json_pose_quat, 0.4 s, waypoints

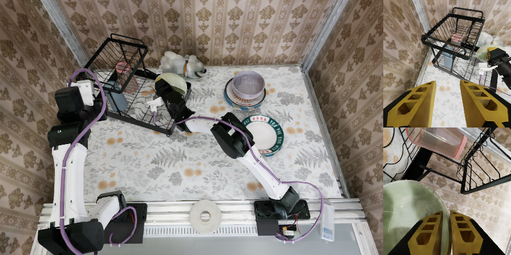R 530 162 163, 91 41 7, -22 32 92, 10. L 309 356 301, 80 13 -59, 15 -99 -1, 40. Camera -162 8 948, 50 2 -87, -1 -100 -3
{"right": {"position": [0.530, 0.162, 0.163], "rotation": [0.510, 0.251, 0.634, 0.524], "gripper": 0.010}, "left": {"position": [0.309, 0.356, 0.301], "rotation": [0.041, -0.888, -0.066, -0.453], "gripper": 0.040}}

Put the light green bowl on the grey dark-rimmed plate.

{"right": {"position": [0.529, 0.162, 0.181], "rotation": [0.517, 0.250, 0.615, 0.541], "gripper": 0.000}}
